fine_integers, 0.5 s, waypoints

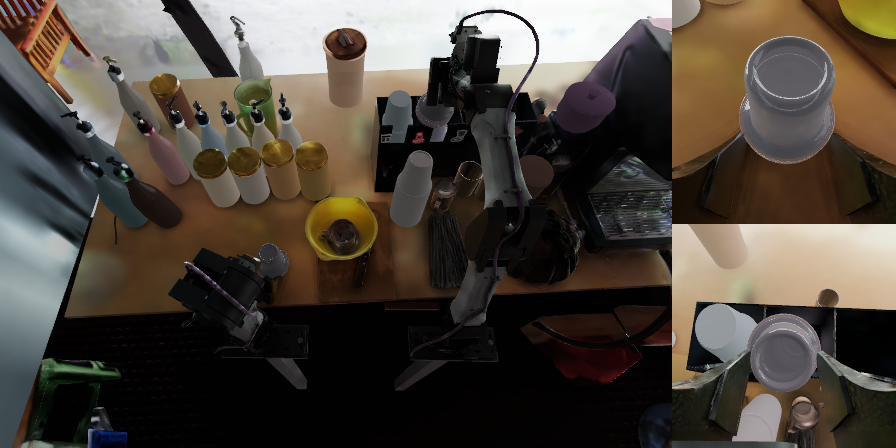R 520 -196 329, 85 11 -51, 10 -99 -4, 63. L 182 249 20, 85 -45 -27, -46 -89 1, 80. Camera -194 37 986, 48 2 -88, 2 -100 -2
52007,-19643,32939,-26547,-1040,-15072,6311,18161,24853,2042,22259,-5369,16929,7967

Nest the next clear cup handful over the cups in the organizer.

53500,-20684,34754,-26220,-793,-16501,5613,18149,24828,2044,22251,-5347,16916,7360
